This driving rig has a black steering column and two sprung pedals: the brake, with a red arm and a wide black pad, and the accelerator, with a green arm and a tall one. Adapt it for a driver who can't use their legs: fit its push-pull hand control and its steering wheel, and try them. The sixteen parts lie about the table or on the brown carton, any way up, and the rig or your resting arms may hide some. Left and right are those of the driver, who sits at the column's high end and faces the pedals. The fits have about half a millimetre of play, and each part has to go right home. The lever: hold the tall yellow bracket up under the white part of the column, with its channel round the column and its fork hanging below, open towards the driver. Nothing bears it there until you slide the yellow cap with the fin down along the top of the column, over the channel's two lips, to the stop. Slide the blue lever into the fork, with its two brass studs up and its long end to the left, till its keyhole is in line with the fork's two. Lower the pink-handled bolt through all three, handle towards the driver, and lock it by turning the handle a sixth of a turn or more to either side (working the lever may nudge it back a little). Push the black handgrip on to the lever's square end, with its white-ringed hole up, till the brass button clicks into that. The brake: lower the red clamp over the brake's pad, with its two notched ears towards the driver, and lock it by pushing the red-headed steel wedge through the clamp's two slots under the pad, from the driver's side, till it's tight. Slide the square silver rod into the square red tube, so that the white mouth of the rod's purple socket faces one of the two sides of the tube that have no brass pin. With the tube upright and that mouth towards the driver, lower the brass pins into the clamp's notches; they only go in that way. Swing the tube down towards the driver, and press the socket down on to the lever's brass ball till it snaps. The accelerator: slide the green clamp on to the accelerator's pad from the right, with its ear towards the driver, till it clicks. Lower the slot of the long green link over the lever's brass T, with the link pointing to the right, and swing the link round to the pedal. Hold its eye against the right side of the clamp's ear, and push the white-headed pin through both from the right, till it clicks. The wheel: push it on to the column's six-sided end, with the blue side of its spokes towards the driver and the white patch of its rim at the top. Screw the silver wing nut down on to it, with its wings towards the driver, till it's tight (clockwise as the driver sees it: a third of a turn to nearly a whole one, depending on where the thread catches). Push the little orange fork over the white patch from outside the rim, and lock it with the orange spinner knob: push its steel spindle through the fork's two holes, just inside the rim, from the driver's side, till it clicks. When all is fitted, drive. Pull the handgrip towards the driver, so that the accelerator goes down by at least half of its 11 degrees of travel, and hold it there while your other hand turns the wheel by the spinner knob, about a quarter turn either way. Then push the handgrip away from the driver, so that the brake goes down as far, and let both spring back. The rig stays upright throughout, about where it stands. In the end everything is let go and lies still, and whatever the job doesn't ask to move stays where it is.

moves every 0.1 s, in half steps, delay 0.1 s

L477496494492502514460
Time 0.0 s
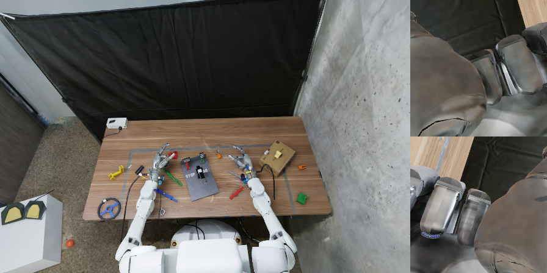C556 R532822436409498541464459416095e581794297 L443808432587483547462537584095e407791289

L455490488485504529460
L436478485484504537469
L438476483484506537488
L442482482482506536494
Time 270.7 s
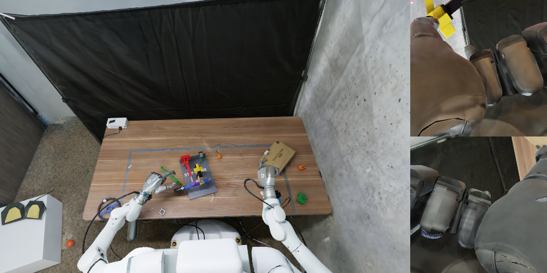C556 R582789391565549558530554421079e611768253 L449806386578547541499436576045e382770275

R535544479486520501500 Le505508493
R541546478486524501500
R535542481488522500500
R535542481486522501500
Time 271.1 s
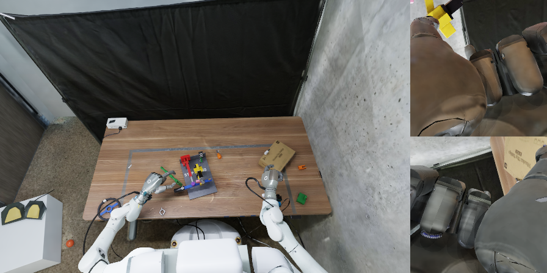C556 R590798386573554542516546413079e609771253 L449806386578547541499436576045e382771275

R539546479486524499500
R534538484487520498500
R532542484486520501500
R539544481486522501500
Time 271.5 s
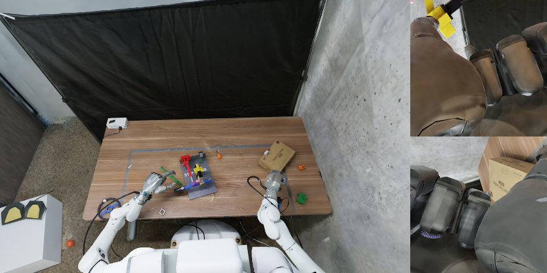C556 R598807382579557524502536407079e606775255 L449806386578547541499436576045e382771275

R534538484488520500500
R536538483487520498500
R540544483486524499500e471534518
R534540486486520501500e468534512
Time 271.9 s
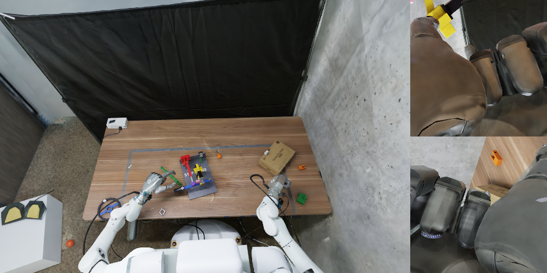C556 R606816377582558506488527404079e603780258 L449806386578547541499436576045e382771275

R534538486486520501500
R541542482484524499500
R534536486487520498500
R530534488487520498500e463534519
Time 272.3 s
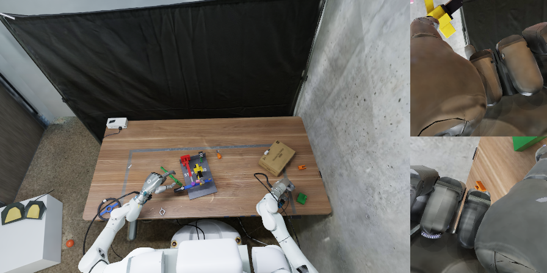C556 R613824373581557487473516405079e598785262 L449806386578547541499436576045e382771275

R534536486486520499500e455538520
R532538486488520500500
R522516496494512499500
R518514497494510499500
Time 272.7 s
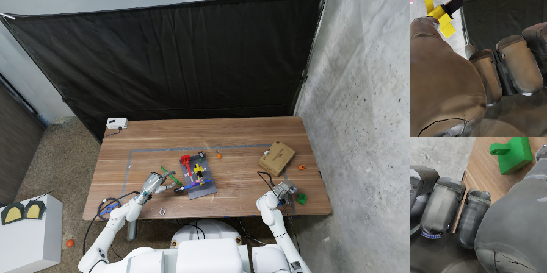C556 R619831370579554471461508408079e592791265 L449806386578547541499436576045e382771275

R515516495494510499500e461524509
R515520493494510499500e452528507
R511516494496508501500
R514510497496508501500
